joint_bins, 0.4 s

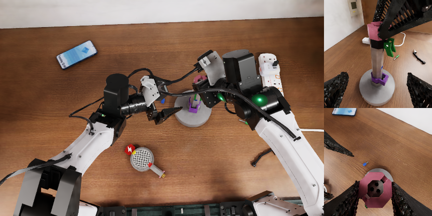R joints 18 80 72 -40 -11 -11, 357 -96 239, 56 39 -73, 55 -83 -2, 40. L joints -20 92 47 22 51 19, 338 -14 198, 27 -93 -25, -96 -28 0, 88. Camera 33 24 906, 35 0 -94, -4 -100 -1

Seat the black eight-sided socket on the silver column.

129 128 125 130 129 128 70 124 136 134 131 128 125 238
